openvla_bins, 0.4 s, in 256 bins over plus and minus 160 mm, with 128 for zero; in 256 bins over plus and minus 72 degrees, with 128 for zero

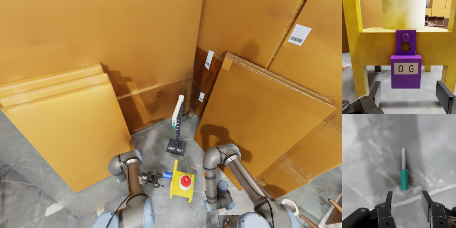R 403 769 1342, -2 70 72, -91 -31 28, 40. L -65 669 1409, 98 21 -7, -20 70 -69, 73. Camera 1576, 2 -70 -72

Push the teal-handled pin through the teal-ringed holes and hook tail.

127 132 132 128 128 128 117 128 128 128 128 128 128 214
